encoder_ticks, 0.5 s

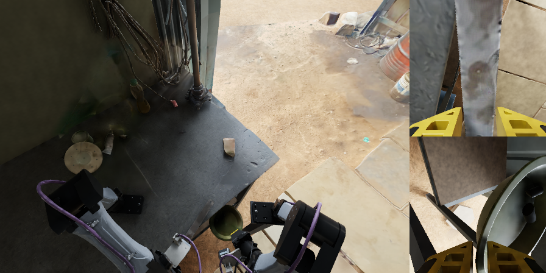R joints 150 108 31 -30 35 29, -83 -153 -51, 50 37 -78, 64 46 62, 7. L joints -131 103 65 -53 0 -100, -197 81 36, 2 1 -100, -51 -86 -2, 24. Camera -154 -41 835, 50 3 -87, 6 -100 0
3755,3275,2398,1704,2444,2383,7,561,3218,2783,1444,2045,913,24

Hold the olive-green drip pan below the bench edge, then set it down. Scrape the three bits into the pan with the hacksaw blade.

3704,3370,2561,1661,2461,2318,0,491,3134,2695,1460,2052,842,0
